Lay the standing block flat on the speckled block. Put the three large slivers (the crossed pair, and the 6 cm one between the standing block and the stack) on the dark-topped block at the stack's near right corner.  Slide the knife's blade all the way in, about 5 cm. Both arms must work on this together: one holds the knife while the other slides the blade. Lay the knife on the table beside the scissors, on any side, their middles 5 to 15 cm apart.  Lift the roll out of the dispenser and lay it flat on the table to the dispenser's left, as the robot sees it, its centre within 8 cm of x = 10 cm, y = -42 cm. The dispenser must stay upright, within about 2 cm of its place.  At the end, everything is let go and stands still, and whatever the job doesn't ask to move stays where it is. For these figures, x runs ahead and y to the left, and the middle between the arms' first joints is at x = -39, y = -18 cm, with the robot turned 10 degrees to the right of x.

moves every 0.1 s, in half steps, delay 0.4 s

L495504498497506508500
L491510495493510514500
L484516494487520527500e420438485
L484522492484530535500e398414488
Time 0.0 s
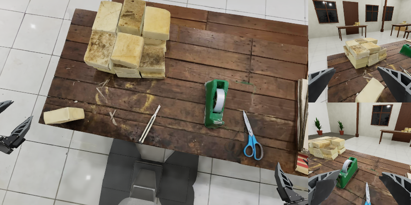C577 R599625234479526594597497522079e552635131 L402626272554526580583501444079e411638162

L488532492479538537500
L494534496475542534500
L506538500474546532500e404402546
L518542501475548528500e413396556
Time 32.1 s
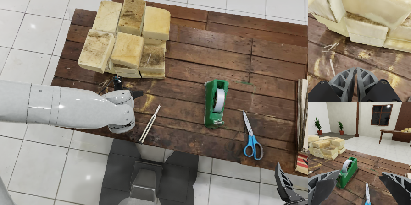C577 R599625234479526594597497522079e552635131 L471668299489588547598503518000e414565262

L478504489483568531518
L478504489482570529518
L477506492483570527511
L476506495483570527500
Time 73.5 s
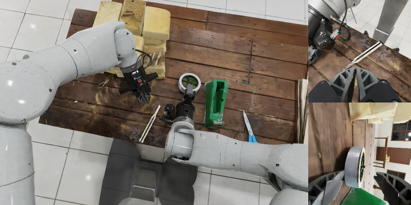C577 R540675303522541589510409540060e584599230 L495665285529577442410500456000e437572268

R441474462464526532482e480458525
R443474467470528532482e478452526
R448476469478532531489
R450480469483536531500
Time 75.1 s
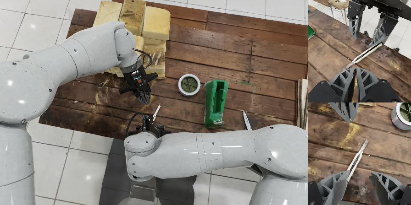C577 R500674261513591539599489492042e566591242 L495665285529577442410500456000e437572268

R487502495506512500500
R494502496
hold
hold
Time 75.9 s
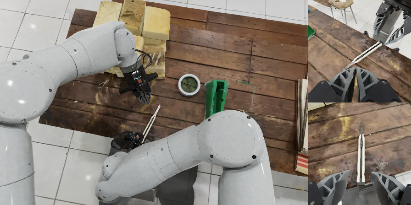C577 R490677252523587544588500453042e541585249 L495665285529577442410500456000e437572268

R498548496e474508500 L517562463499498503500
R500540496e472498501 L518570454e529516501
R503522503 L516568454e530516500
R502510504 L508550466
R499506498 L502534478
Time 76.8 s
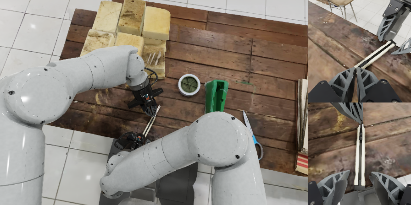C577 R490687252524587544588500453042e537588249 L501681275529577443411500455000e443577269

R500500500500500500484
R500500500500500500484
hold
hold
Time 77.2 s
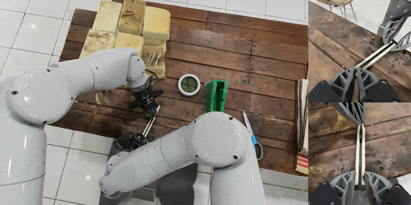C577 R490687251524587544588499453017e536587249 L502682274529576443411500455000e444578269

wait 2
L497504499
L497508499
L497508499
L500508500
L500504500e514492498
L500504500e517492499
L497506503
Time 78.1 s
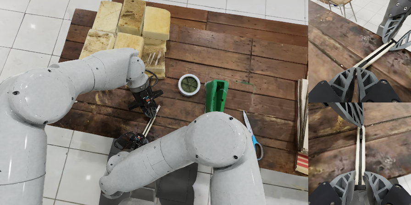C577 R490687252524587544588500453017e536587249 L501683274529577442411500455000e444578269

L501506502
L501508502
L500500500
hold
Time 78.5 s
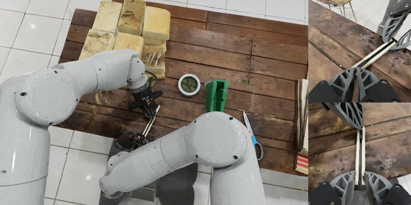C577 R490687252524587544588500453017e536587249 L501685274529577442411500455000e446578269

L500498500
hold
hold
L496500495
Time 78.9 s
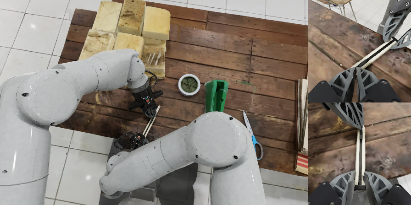C577 R490687252524587544588500453018e536587249 L501685274529577442411500455000e446578269

L494500490
L488500481
L483500475
L480500467
L479500465
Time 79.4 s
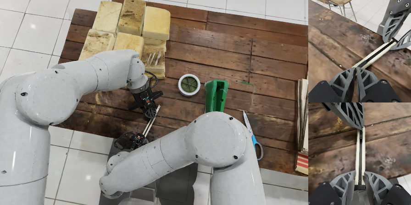C577 R490687252524587544588500453018e536587249 L501685273529577442411500455000e446578269

L479500465
L479500465e497478497
L479500465e498480496
L479502465
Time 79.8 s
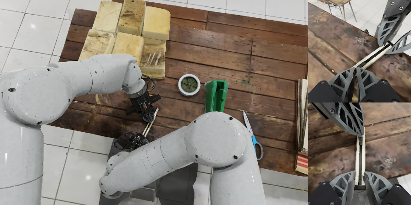C577 R490687251523587544589500453018e536587249 L498685269529577443411501455000e443574269

L483500475
L488500481
L491484495
L493468505
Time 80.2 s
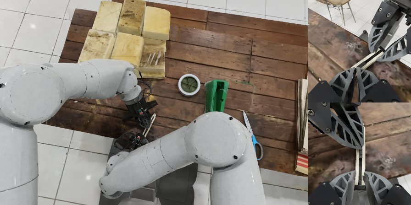C577 R490687251523587544589500453018e536587249 L495685263530577443411501455000e442570268

L492462518
L490460528
L494476518
L499490509
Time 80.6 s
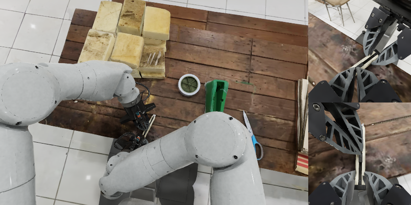C577 R490687251523587544589500454018e536587249 L493683261529577443411500455000e440568268

hold
hold
L488490503
L476482505
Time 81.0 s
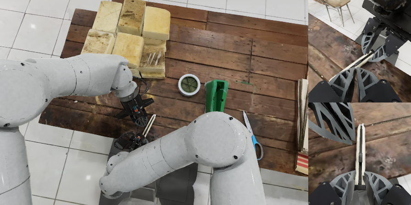C577 R490687251523587544589500454018e536587249 L492677264528577443411499455000e439564267

R501486508 L443466515500502500540
R502474514 L419452518500502500540
R518450527 L409446525502498499540e408474477
R537432537 L411444522502498499520e402482471
R571424546503498501490 L442458517501498497507
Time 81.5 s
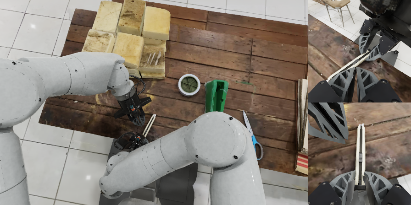C577 R490687251523587544589500453018e536587249 L490676265529577442411500455000e437563266

R597424546503494501490 L466472512
R612426545500492500490 L483488505
R613426544500492500490 L494496502e474514495
R616432539501490502490 L502498499e475518497
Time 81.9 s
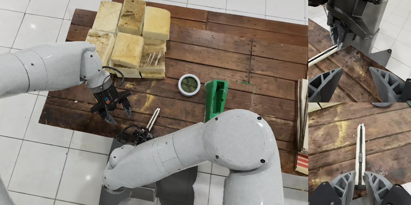C577 R496677258524587544589499454018e546578248 L470665269528577442411499455049e420558262

R619436537501490502490 L506498500
R628452527503490501490 L504498500
R633464518503488501490
R639482501500488500490e609530345 Le487512499
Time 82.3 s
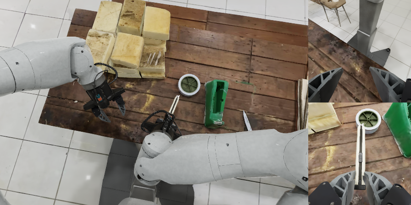C577 R518662267520587545592499461018e572566237 L466662270528577443411499455049e415557260

R639490496501490502490e595558331 Le484514498
R638500488499490503490
R637500491501490502490
R638498495502492504490
